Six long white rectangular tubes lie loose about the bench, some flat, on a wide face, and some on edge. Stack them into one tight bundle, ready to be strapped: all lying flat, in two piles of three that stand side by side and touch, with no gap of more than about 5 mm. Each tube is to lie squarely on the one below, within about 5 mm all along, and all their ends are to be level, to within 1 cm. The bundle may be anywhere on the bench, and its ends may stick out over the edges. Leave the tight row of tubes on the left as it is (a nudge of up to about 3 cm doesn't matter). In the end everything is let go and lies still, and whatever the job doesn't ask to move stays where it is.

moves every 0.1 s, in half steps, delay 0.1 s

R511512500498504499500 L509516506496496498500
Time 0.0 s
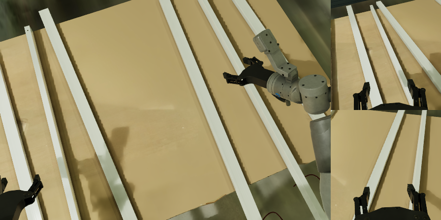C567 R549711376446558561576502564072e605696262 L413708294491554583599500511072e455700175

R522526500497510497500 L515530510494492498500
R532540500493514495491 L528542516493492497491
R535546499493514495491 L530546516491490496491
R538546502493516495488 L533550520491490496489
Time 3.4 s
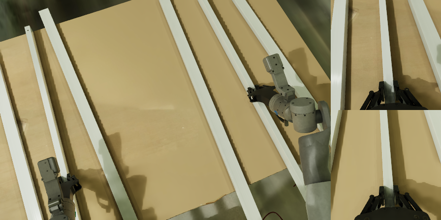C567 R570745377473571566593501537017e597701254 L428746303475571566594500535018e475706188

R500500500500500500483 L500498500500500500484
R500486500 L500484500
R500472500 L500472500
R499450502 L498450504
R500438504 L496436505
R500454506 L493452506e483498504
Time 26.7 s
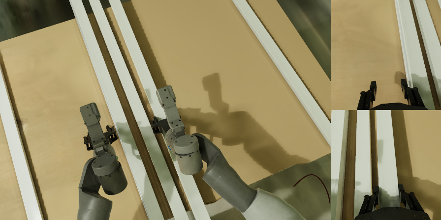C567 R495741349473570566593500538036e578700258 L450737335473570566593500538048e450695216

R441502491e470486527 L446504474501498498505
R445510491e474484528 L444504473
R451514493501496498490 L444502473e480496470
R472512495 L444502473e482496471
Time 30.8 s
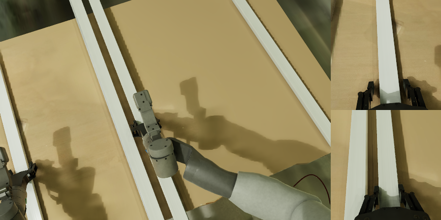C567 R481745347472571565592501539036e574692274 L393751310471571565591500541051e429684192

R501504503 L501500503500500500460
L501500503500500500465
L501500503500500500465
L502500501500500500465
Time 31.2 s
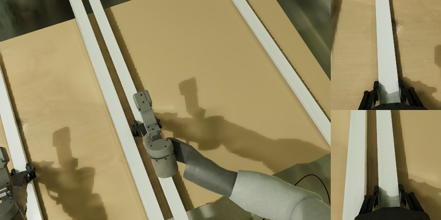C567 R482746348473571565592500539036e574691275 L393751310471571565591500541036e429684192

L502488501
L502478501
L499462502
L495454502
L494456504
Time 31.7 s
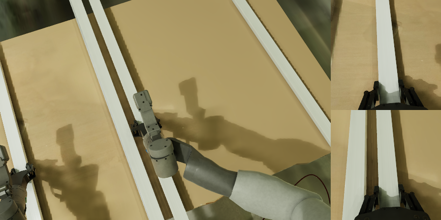C567 R482746348473570565592500539036e574691275 L394748310472572564591500540036e428684192

L497472503
Re506492513 L495476502
Re507492514 L495476502
L495474502
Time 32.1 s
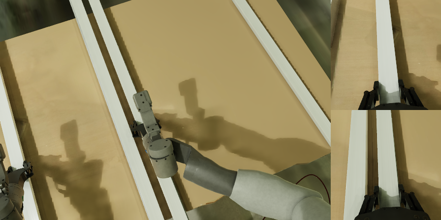C567 R481746348472571565592500539036e575691276 L394743310472571564591500540036e428683191

L497474503
L495474502
L495476502
L495478502
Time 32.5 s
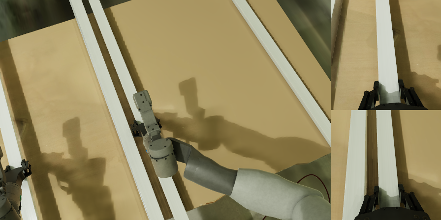C567 R482746348473571565592500539036e575690276 L394740310472571564591500540036e427682191

L497484503
L494488504
L495490502
L495490502
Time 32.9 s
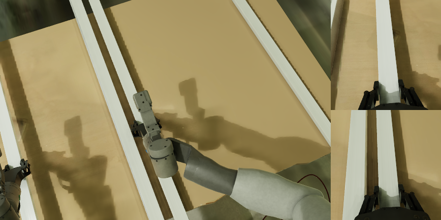C567 R482746348473571565592500539036e575690276 L394738310472571564591500540036e427682191

L495492502
L497492503e506506500
L497494503
hold
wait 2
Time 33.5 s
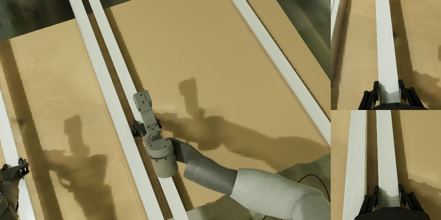C567 R482746348473571565592500539036e575690277 L393737310471571564591500541036e427683191

hold
R500498500500500500514 L517500507
R500498500500500500513 L533500514
R500500500500500500511 L550498520
R503504499 L556500523
R501504498 L561502525
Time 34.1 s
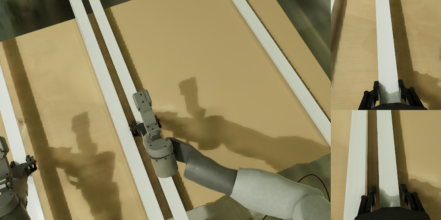C567 R481745348472570566592500539047e575690277 L399737313471571564591500541036e430685193

L561500525
R501484498e506494511 L559498526501504498490
R501464498e510492513 L559496526
R516452509 L557498525
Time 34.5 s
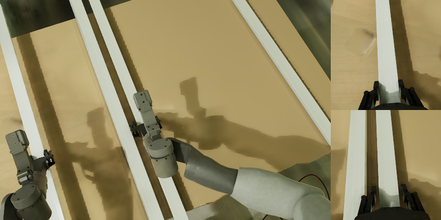C567 R482744347473571565592500538047e576690277 L411738317472571565592500540036e434689196

R532458513 L559498526e535526525
R548476520 L559498526e536524523
R555494518 L557496523
R560502516 L556498523
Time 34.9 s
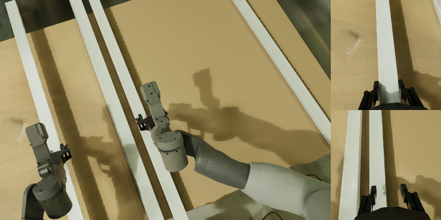C567 R488737350473570566592500539047e582689279 L422738322472571565592500540036e440693201

R560502516500498500500 L559496526
R558502517 L559498526
R560502518e549502490 L559498526500504500490
R560502518e546502488 L557500525
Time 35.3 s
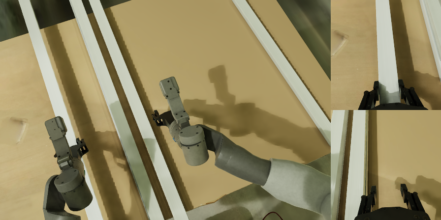C567 R500737354472570566592500540047e593688280 L433737327473571565592499540036e446696206

R560502516 L557498525
R562502518 L557498525
R560502518 L557498525
R560502516498498499505 L557498525
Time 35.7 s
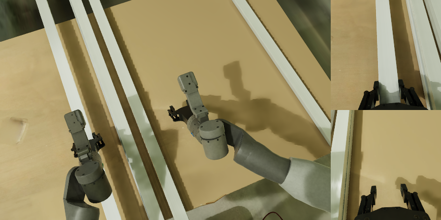C567 R512737358472570566592500540047e603687278 L444737331473571565592499539036e452697211

R560502516498498499505 L557498525
R560500518 L557498525
R558502517 L557498525
R560502518 L557498525502502501490
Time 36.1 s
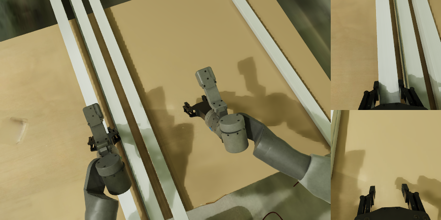C567 R524737361471571565591500541051e612684278 L455738336473571565592499539036e458698216

R560502518e540488486 L559500526
R560500518e538488485 L554510522
R560502516 L552516521499502502490
R568502519 L528512511
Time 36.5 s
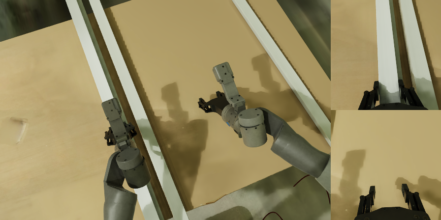C567 R535737365471571565591500541051e620680276 L466739340473570566592499538036e464698221

R572502520 L510502506
R575502522500498500500
R554502515
R552502517 Le481492505
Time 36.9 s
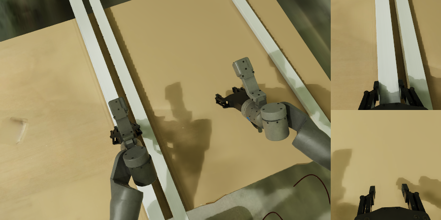C567 R548737369470570564591501542051e628675275 L468740341474571566593500538036e465698222

R550502516 Le478492506
R571502522501502498505 L496498500
R573502521501500498505e528480485
R575502522e525482486
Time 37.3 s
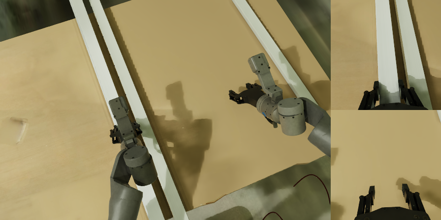C567 R559737373470570565591500542054e633670273 L468739342473570566593500538036e464697223

R556502516
R552502515
R552502515 Le481492505
R563502519 Le481492505
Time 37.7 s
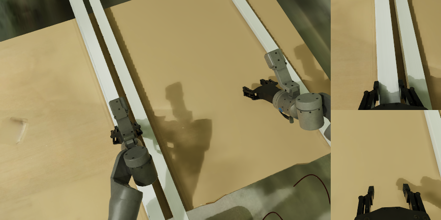C567 R570737376470570564591500542056e637667272 L469740341474571566593500538036e463697223

R562502518 L497496503
R562502518
R563502519
R563500519
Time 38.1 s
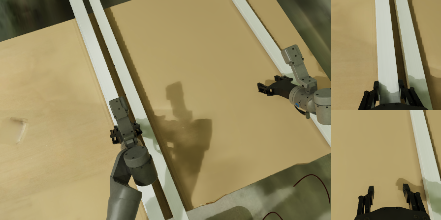C567 R582737380470570564591500542056e640663271 L468740341473570566593500537036e461696224

R563500519
R563500519500500500500 Le484494502
R561500520 Le484492502
R538500513
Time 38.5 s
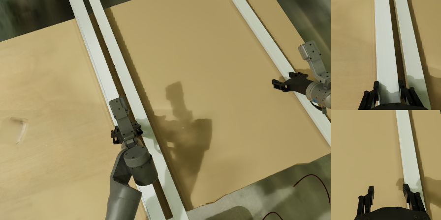C567 R594737383469570564590501543056e641660271 L469740341474571566593500538036e460696224

R532500511
R530502510
R538502513
R523500507
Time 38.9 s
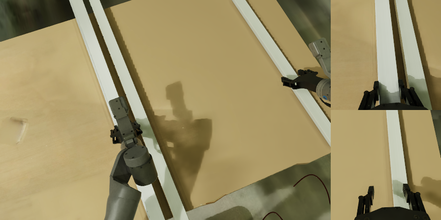C567 R601738386470570564590500543056e641659271 L469740342473570566593500537036e460695224

R517504507
R513510505
R513512505 Le487494501
R509510504 Le486494503
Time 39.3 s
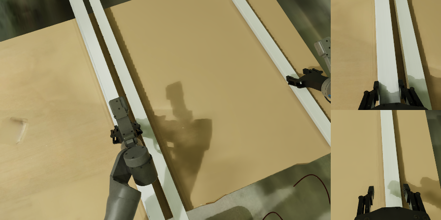C567 R605739387470570564591500542056e641660272 L469740341474571566593500538036e459695224

R509508504
R509510504
R507510503
R504506502
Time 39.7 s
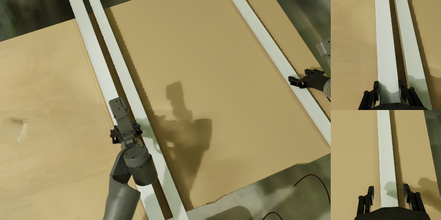C567 R607741388470570564591500542056e640660272 L468740342473570566593500538036e458694225

hold
hold
hold
R496512498 L497502501
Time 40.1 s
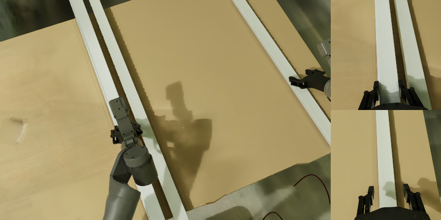C567 R607741388470570564591500542056e640661273 L469740341473570566593500538036e458694225

R496522498 L494506504
R496534498 L497510503
R498536499 L497512501
R500534500 L500510500
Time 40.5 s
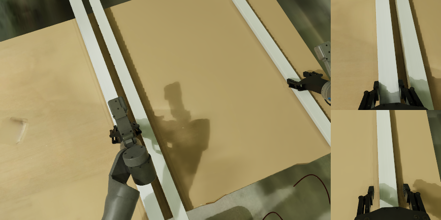C567 R607746388470570564591500542056e638663273 L468741342473570566593500538036e458694225

R500528500 L500508500
R500514500500500500460 L500504500
R498504499500498500460
R499500502500498500460
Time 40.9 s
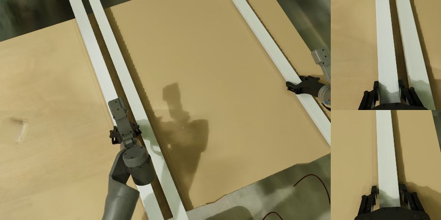C567 R607750388470570564590500543040e636666274 L468742342473570566593500538036e458694225

R500500500500500500465
R500500500500500500465
R500500500500500500465
R500488500
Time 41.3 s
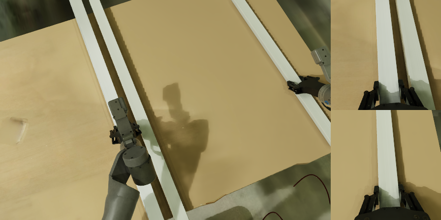C567 R607750388469570564590500543036e636665274 L468742342473570566593500538036e458694225

R500478500
R502464501
R503456503
R502458505
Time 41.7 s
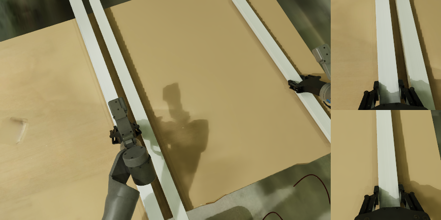C567 R607746387469571563590500543036e638663273 L468742342473570566593500538036e458694225

R500474504 Le490494503
R501478503 Le488494502
R501478503
R502476505
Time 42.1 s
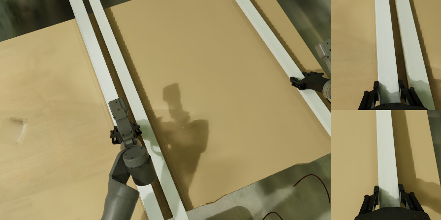C567 R607742387469571563590500543036e640661273 L468742342473570566593500537036e457694225

R502478505
R503480503
R503480503
R501480503
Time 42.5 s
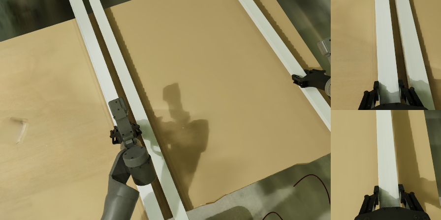C567 R607738387469571564590500543036e641659272 L468742342473570566593500537036e457693225

R501486503
R502492505
R503496503
R501494503
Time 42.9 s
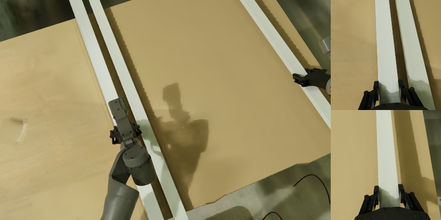C567 R607737387469571564590500543036e642658272 L468742342473570566593500538036e456693225

R498494504
R500494504
R501496503
R501496503
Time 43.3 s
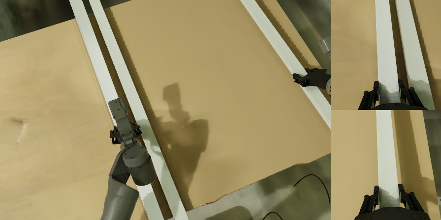C567 R607737387469571564590500543036e642658272 L468742342473570566593500538036e456693225

hold
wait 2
R483498495 L500500500500500500514
R465498490 L500500500500500500513
R447502481 L500500500500500500512
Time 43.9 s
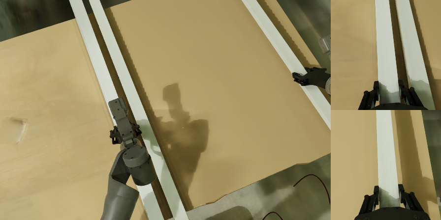C567 R605736387470570564590500543036e642658272 L468742342473570566593500538041e456693225

R442506479 L501504498
R436506476 L501504498
R436504476499500502490 L503504499
R436502476 L503484499
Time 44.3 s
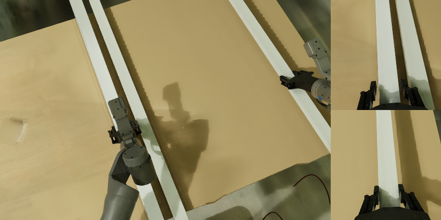C567 R594736384470570565591500542036e642659271 L468742342473570566593500538048e456693226

R436504476 L501466498
R436504476 L496452500501508503500
R438504477 L486450503501516509500
R438502477497500501490 L476468501500524515493
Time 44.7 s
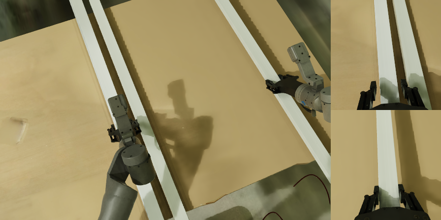C567 R583736380470570565591500542036e640662271 L467736342474570566594502534048e454692225

R436502476e482534497 L476486501499530519493
R435500480e480536496 L472498495496532520491
R435502478 L473496498498532521495
R438504477500500500490 L473496498498530521493
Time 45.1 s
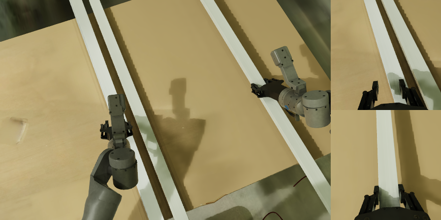C567 R571736376470571564591500541036e637668271 L463733342480568571598514513039e444688223

R435502478 L474498496498530521495
R432500477 L473498498498532521492
R434500477 L471498497498532521495
R434500477 L471496497498530521492
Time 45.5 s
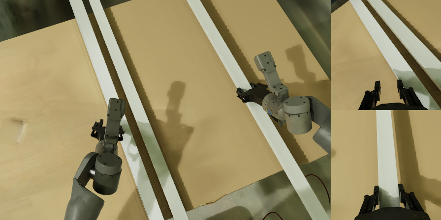C567 R560736373471570565591500541036e632673271 L458733341487567573596528491031e434680221

R434500477500500500490 L473496498498530521495
R434500477 L475498498498530521492
R432500477 L473498498498530521495
R434500477 L469500496496530520492
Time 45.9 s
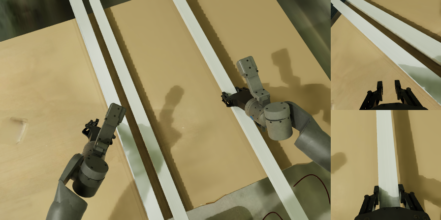C567 R548736369472570565592500540036e626679272 L453733340494566575586541470023e426672220

R435500478e456536497 L469498496496530520495
R435500478e455536495 L468498498498530521492e480470492
R435500478499502502490 L470498499498530521495e483474493
R435500478 L469502496497530518494
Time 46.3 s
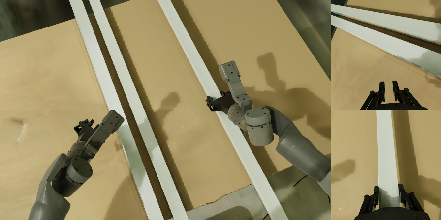C567 R536736365472570565592500540036e618685272 L448733340502567574570552451014e421664219

R434498477 L469498496499530519500
R435500478 L467500495498528521500
R435500478 L471504497496530520500
R435500478 L473518498497526518492
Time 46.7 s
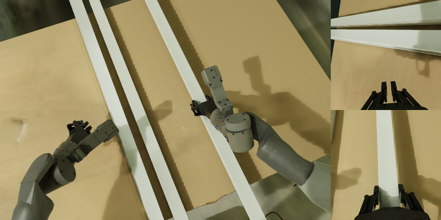C567 R525736361472570565592500539036e609689272 L443733339509569572550559437009e419659219

R435500478 L470532499498522516492
R435498478 L484526496499512508500
R435498478 L496508500
R435498478
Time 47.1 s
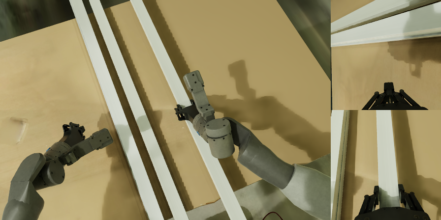C567 R513736357472571565592500539036e600692272 L439737338511571570536562431000e419657219

R435500478500500500490e444516490
R435498478e442514487
R436500476
R437498479
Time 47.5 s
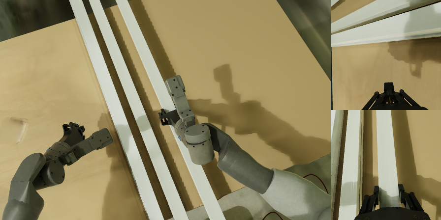C567 R501737354473571565592500539036e590694271 L439737339511571570536562431000e419657219

R435498478
R458496485
R464498488502500501490
R465500490
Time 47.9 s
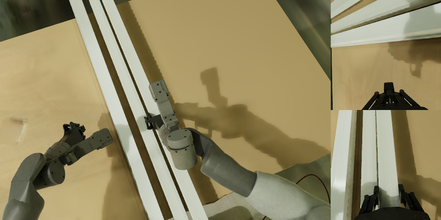C567 R492736351473571565592500538036e582695271 L439737339512571570536562431000e419657220

R457500483
R472498489
R480502492
R480504492
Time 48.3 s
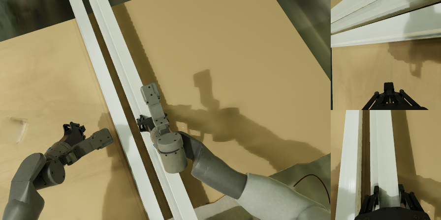C567 R487737349473570566593500538036e577694271 L439737339512571570536562431000e419657220

R480504492
R480502492e491492511
R481504494e492490514
R483504495
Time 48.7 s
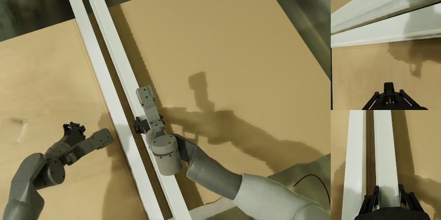C567 R483738348473570566593501538036e575694271 L439737339512571570536562431000e419657220

R485504494
R488500493
R493498497
R494496498
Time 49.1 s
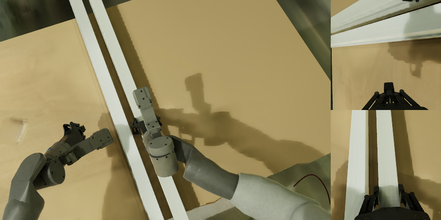C567 R482739347473570566593500538036e574693272 L439737339512571570536562431000e419657220

R494496498
R494496498
R494496498
R495498496
R497500497
R498500499
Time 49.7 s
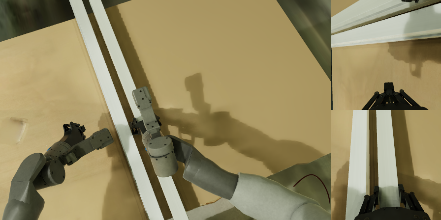C567 R481739347473570566592500538036e574693272 L439737339512571570536562431000e419657220

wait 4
R499502502
R498504504
R500504504
R501504503500498500490
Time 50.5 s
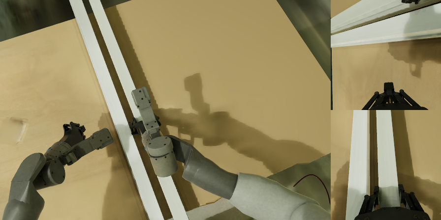C567 R481739347473570566592500539036e573693272 L439737339512571570536562431000e419657220

R501508503e507494514
R503512503e507492514
R503510503
R502506501
